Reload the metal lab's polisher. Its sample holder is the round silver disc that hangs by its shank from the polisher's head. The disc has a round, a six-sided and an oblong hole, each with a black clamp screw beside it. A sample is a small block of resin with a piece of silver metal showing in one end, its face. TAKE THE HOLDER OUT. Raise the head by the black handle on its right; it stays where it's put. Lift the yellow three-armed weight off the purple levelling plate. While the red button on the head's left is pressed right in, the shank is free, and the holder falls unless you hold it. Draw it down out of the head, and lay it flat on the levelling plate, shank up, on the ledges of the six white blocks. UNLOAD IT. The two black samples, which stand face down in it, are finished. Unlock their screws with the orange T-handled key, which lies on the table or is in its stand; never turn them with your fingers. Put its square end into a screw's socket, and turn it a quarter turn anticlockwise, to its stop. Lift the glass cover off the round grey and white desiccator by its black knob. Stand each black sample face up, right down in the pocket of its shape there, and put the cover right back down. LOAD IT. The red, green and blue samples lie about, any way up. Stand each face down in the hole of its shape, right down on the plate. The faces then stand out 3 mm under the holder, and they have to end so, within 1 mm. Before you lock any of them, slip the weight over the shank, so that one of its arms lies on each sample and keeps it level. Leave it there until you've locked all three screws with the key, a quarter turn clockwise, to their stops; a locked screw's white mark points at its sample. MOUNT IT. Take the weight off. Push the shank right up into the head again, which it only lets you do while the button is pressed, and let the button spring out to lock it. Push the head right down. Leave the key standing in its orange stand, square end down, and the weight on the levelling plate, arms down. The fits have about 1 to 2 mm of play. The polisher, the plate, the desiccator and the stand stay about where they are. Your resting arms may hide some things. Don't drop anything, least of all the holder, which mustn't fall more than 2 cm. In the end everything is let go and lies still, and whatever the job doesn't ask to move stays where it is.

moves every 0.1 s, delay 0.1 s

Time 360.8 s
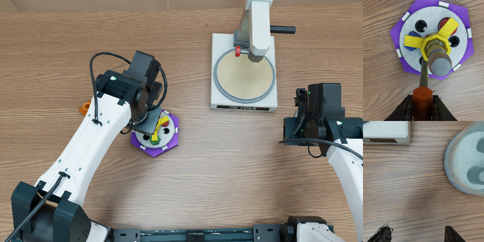C571 R576697305500594533600500499042 L477686306504599509596499471014

L501499501
L501499501
L500501501
L500504500
L500507499499500500490
L501509499
L501508500
L501509501
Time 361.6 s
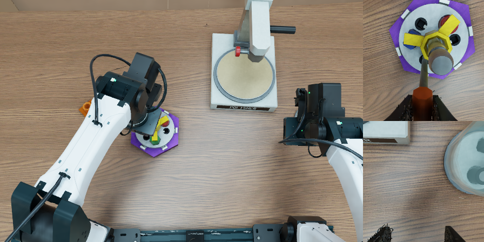C571 R576697305500594533600500499042 L477687306504599509596499471014

L501512502
L501512503
L500500500500500500490
hold
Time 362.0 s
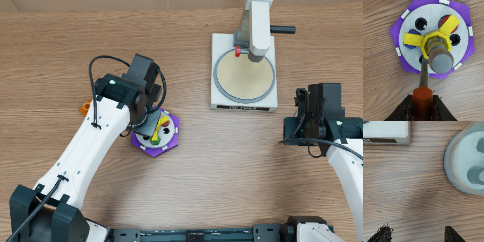C571 R576697305500594533600500499042 L477687305504599510596499471014

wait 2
L502496504
L503492507
L503483508
L503476509
L503479509
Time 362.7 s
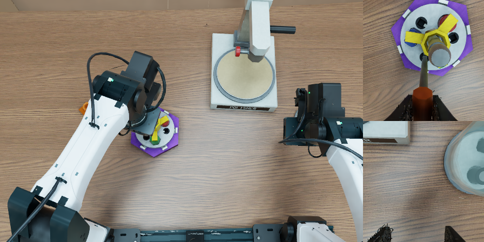C571 R576697305500594533600500499042 L477682305504599510596499471014

L504485510
L504499510
L503511509
L503520507
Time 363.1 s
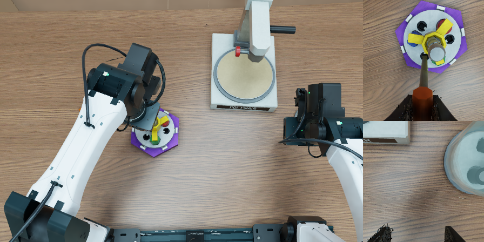C571 R576697305500594533600500499042 L477678306505599512596499471014

L502527504497500501490
L500526500496500501490
L499522498497500501490
L500516498
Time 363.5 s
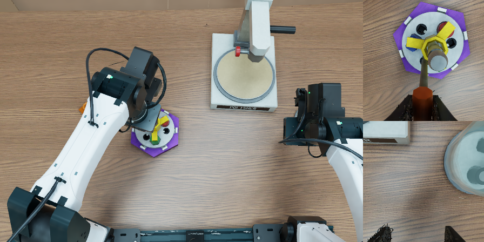C571 R576697305500594533600500499042 L477684307505599511596499471014

L500511499
L500506502
L500505502
L501505502
